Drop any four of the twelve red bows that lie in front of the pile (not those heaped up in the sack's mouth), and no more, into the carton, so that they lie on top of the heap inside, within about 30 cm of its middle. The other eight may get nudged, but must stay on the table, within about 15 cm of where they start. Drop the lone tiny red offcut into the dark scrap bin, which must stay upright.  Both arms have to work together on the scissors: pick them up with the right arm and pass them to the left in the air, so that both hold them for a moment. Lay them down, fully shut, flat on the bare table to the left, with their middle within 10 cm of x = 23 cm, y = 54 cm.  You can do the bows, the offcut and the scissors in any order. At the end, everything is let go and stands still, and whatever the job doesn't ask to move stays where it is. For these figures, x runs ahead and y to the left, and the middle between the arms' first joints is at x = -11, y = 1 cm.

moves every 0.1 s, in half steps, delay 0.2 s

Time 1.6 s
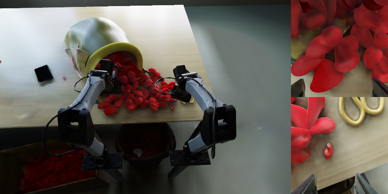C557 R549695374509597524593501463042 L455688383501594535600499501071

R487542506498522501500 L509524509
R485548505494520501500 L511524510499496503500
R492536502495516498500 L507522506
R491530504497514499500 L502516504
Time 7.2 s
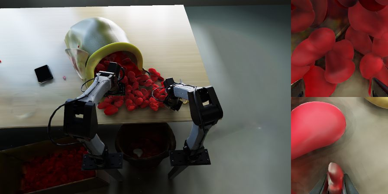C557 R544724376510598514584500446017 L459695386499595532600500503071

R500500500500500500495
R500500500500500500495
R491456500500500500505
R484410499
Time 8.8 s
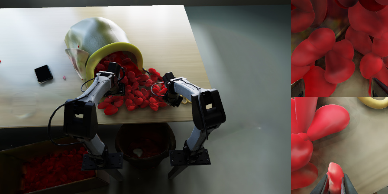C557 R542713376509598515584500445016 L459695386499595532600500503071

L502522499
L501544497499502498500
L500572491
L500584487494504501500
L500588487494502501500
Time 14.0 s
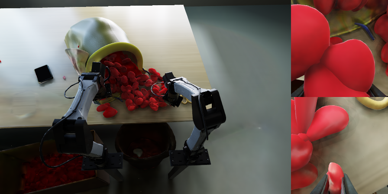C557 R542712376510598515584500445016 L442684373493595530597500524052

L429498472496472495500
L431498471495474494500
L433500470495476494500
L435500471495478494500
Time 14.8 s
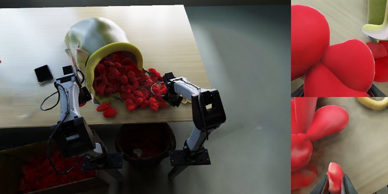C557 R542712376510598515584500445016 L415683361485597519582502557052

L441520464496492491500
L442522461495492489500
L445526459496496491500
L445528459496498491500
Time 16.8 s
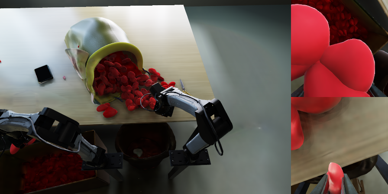C557 R525710357503599515595502468016 L360694316487599507557502582052

R482522433486494498500 L458526480505504497500
R491522444488498497500 L465526486505504497500
R494522450489498496500 L466524489505504497500
R498522453490498498500 L469524490505504497500
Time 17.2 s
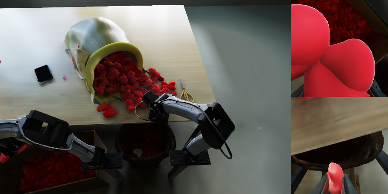C557 R518711347501599513597502477016 L352696308487599506555502584052

R507520463489502496523 L482522500505504496522
R514520473491504495523 L491516509507506497522
R520498482491504495513 L499490516507506497512
R526478485492504497500 L507470519506506495500
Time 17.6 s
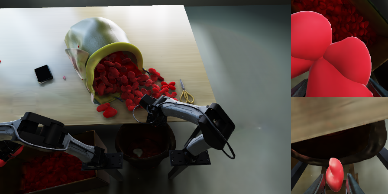C557 R516711343500599512598503480031 L348697305486599506554502584067

R517478494496504500500 L504476518505504496500
R502486504 L500494518505504497500
L503506516505504497500
R503504501 L505510515505504496500
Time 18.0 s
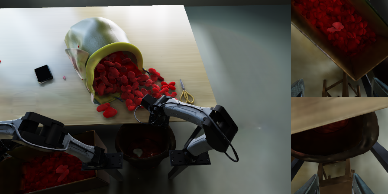C557 R518708341502599510598500479038 L347692305486599506554502584073

R503504501 L505510515505504496500
R503504501 L505510515505504496500
R502504499 L504510514505504496500
L505510511505504496500
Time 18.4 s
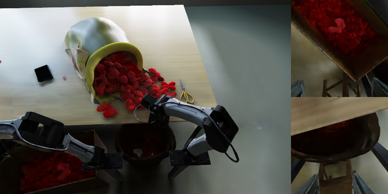C557 R518707341501599510598501479038 L347692305486599507554502584073

L504510509
L503510505
L502510504
L503508501
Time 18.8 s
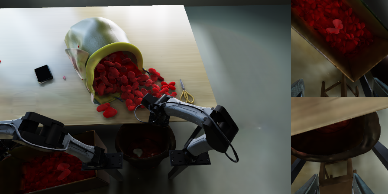C557 R518707341501600509598501478038 L348692306487599509555500584073

hold
hold
hold
L521500512500502500522
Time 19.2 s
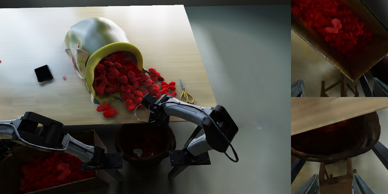C557 R518708341501600509598501478038 L348693307488599509556499583073

L540500528500504500522
L559496541501506502510
L561478544501506511500
L561470544501504513500
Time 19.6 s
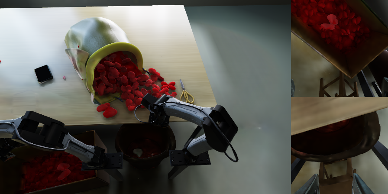C557 R518708341501600509598501478038 L353696310493599509558497581094

L563472543501502511500
L563480543502502508500
L562484542502502508500
L561484540502500508500
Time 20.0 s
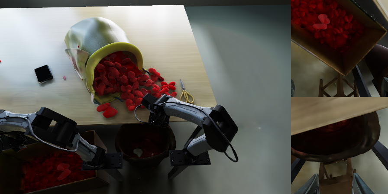C557 R518708341501600509598501478038 L364694319492599511564497576094

L561484540500500509500
L561486540500500509500
L561486540500500509500
R517500518500496500500 L558488539500498509500
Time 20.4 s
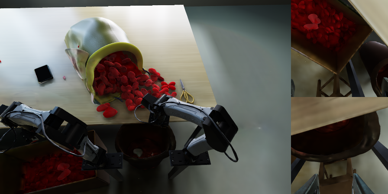C557 R518708341501600509598501478038 L376693328493599512569496572094

R536500534502492499500 L557488537500498509500
R549500548504488498500 L559490536502498508500
R555498551504482498500 L559490536502496508500
R555498556504478498500 L559490536502498508500
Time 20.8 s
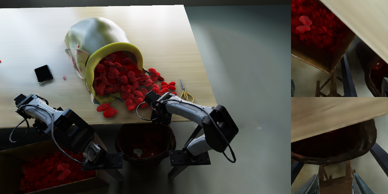C557 R522708345502600509597500477038 L388692336493599513574497567094

R554498559506476499500 L559492536502498508500
R550498560507474501500 L560494534502498508500
R550496563507474501500 L560494534502500508500
R548494564507474501500 L558494534502502508500
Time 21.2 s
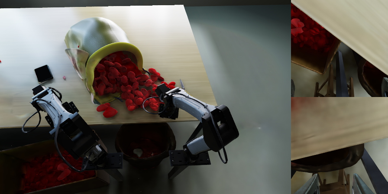C557 R533708353503599510598499481038 L400692345493599514579497562094

R547492566507474501500 L558496534502502510500
R547492566508474503500 L559498532504504509500
R547494566508474503500 L559498532504506509500
R547494566508476503500 L557498533506508508500
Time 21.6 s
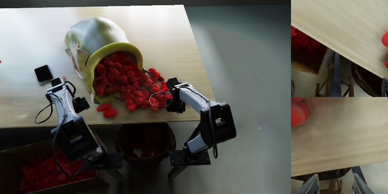C557 R543708363503599512599499489038 L412692352494599514584497554094

R545492567508476503500 L557498533506510508500
R546492569508476503500 L557502533506512508500
R546492569508476503500 L557504533506514508500
R548492568508476503500 L559508532506516508500
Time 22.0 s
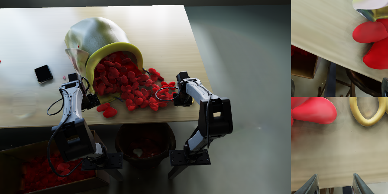C557 R554708373502599514600499496038 L425692359495598517590497544094

R543492564508478503500 L553512528503516507500
R527492549508482503500 L533512518503510505500
R520494543508484503500 L525510515503508505500
R518494542508486503500 L522508514503508505500
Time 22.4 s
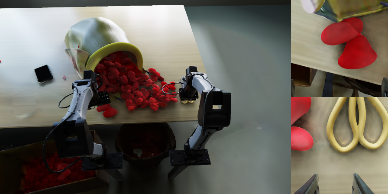C557 R563708382501599516600499504038 L437693365496598520595497530094

R520494542508488503500 L523508516503508505500
R515494537506490504500 L518508514503506507500
R511494532506492504500 L511504515505504506500
R507494528506492504500 L508502512505502506500
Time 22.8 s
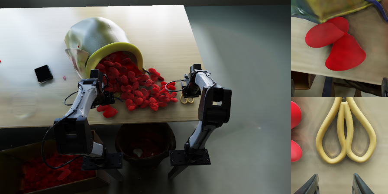C557 R567708387500599517600499509038 L443694367498598521598497522094

R507494523506494504500 L504504509503500505500
R507494523506494504500 L505502511503500505500
R507494523506494504500 L503502512504500505500
R505496524504494505500 L502500514507500506500
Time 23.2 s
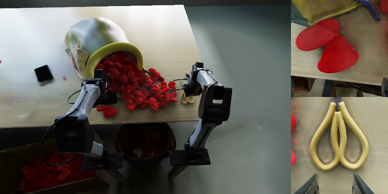C557 R570708390499598518599499512038 L446695368499598521598498517094

R500496520504496505500 L499496512507498506500
R498496514504498503500 L494498507504498505500
R494494512 L490498507503496505500
R494494510 L490498507503496505500
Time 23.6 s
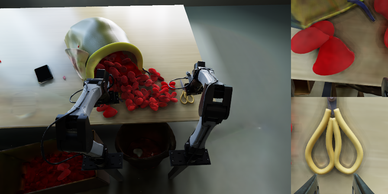C557 R571708392498598519599499513038 L448695369499598522599497515094

R495496509 L490498507504494505500
R495496509 L490496507504494505500
R495496509 L490494507504496505500
R494498507 L493496503
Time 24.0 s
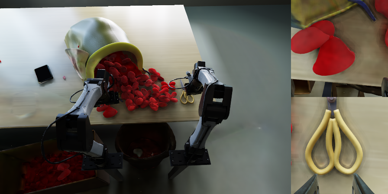C557 R571708392498598519599499513038 L448696369499598521599498515094

R496500502 L495496504
L497496504
hold
hold
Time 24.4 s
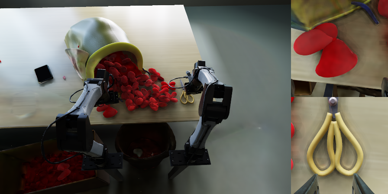C557 R571707393497598520599500514038 L447696369497597522599500516094

hold
R498522496 L502520499
R498544492 L504542498
R496572478 L504570485
R495592461488500503500 L503586479494498501500
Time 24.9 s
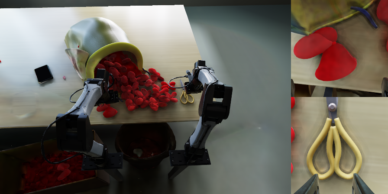C557 R571707395498597524599499514038 L447696371497597525599499516094

R496588462488500503500 L504592480494500501500
R495576467489500501500 L501596479491500500500
R495558471489500501500 L501594478487500501500
R495548471489500501500 L502588477487500501500
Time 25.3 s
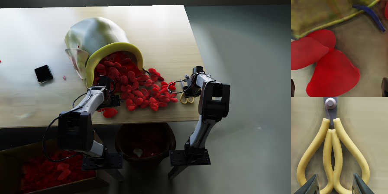C557 R571718395497597524599499514038 L447708372497596529599498517094

R498536472491500500500 L501570479489500501500
R499526474492500502500 L501556479489502501500
R499522474492500502500 L502536481491502500500
R497520475492500502500 L502526481491502500500
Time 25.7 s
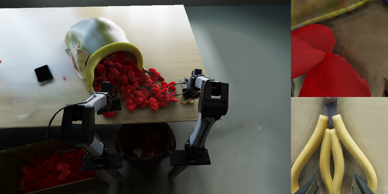C557 R571722394497597523599500514038 L447719371496596527598499518094

R497520475491500500500 L500520482493502499500
R497520475493500499500 L501518484493502499500
R497516479494500501495 L500518482493502499495
R499512483496500500495 L503518483493502499495
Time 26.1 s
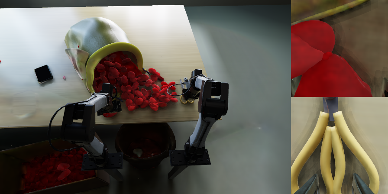C557 R571723394497597523599500514038 L447720371496596527598499518094

R499512483494500501490 L502516486494502501494
R497512484494500501490 L503510492496500500494
R497512484494500501490 L503504496497500499494
R497512484494500501490 L502500499500500500494
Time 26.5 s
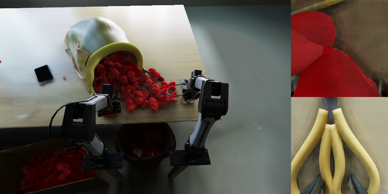C557 R571723393497597523599499514028 L447722369496597524598500518087

R498512486494500501490 L502500499500502500494
R498512486494500501495 L502500499500502500494
R498512486494500501495 L502500499500500500494
R499512485494500501495 L502500499500500500494
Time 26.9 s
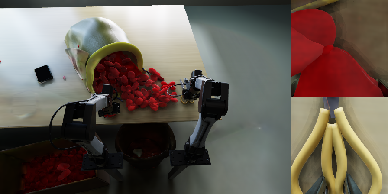C557 R571723393497597523599499514022 L447723369496597524598500517080

R499512485494500501505 L502500499500500500494
R498512486 L500500500500500500494
R498512486 L500500500500500500494
R498512486 L500500500500500500495
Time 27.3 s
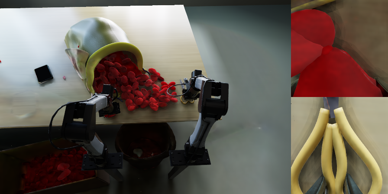C557 R571723393497597523599499514022 L448723369496597524599500517076

R498512486 L500500500500500500507
R498488486 L500476500
R498464486 L500452500
R495420489496498502500 L500406504
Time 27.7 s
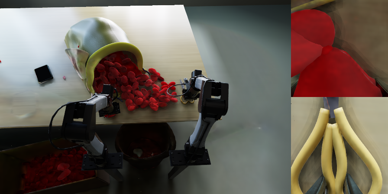C557 R571723393497597523599500514022 L448723369496597523599500517075

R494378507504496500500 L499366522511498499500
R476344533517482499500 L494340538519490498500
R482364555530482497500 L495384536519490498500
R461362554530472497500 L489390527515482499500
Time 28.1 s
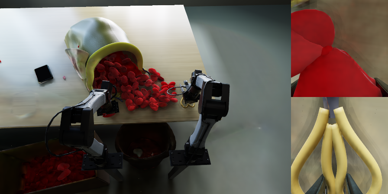C557 R569718384495600507599504514022 L447711365496599516599502517075

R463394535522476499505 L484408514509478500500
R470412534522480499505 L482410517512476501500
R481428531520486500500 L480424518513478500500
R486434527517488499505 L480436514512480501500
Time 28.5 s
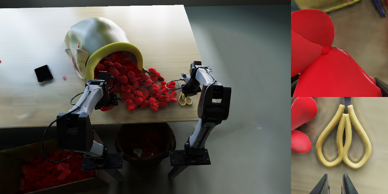C557 R564705388494599512597503525015 L447697367496598518597500523075

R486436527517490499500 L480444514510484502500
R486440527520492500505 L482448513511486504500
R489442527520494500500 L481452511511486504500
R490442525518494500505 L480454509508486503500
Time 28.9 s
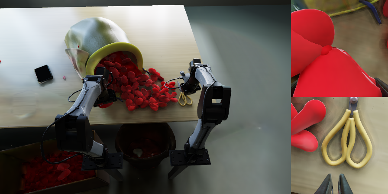C557 R563702388493599512595503530008 L446691367495598519596499529075

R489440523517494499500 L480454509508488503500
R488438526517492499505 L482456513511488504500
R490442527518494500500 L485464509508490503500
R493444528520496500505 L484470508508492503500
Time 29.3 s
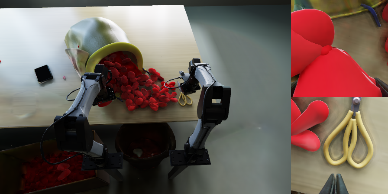C557 R562701388493599512595503531002 L445687368494598519595499533075

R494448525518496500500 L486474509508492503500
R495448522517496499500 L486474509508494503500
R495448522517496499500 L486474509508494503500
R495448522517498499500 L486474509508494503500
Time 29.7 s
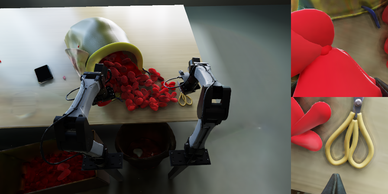C557 R561701388493599512595503532000 L445686368494598519594499534075

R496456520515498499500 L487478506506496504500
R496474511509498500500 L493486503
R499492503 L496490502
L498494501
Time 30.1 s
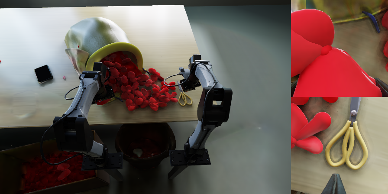C557 R561695391493598519594500533000 L444684369492597521593500536075

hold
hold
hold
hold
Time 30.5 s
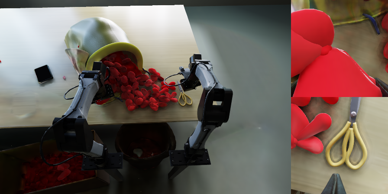C557 R561694391493598519594500534000 L443683369491597522593500536075

R505522497500506500538
R511544495500510500538
R518570487497516499520
R525592468491520500500
R529598467491524500500
R534598464491526500500
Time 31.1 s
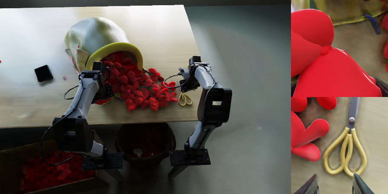C557 R561699393493597523594499533038 L443683369491597522593500536075

R534598464489526501500
R529600464487522500500
R524598467487518500500
R519594465484514499500
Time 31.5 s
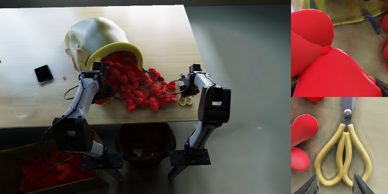C557 R564710392494596526597499526038 L443683369491597522593500536075

R515578466486512498500
R514566469486512498500
R514554469487510500500
R514546469487510500500
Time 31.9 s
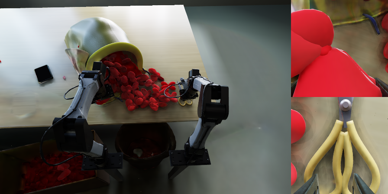C557 R564719391494597525597500523038 L443683369491597522593500536075

R514540469488510499500
R515538471488510499500
R515538471488510499500
R515538471488510497500
